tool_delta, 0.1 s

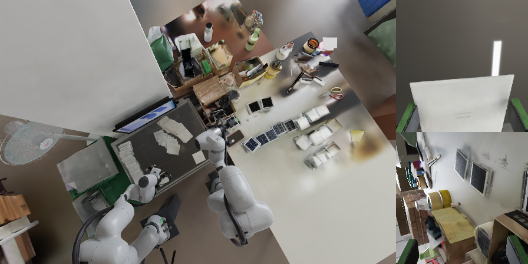R 248 1082 224, 75 45 49, -38 89 -24, 91. L -307 1361 -200, 11 99 -8, 84 -5 54, 91. Camera 1364, 0 99 14, 100 0 0

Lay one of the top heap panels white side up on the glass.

R500500500 L503500499500500500500
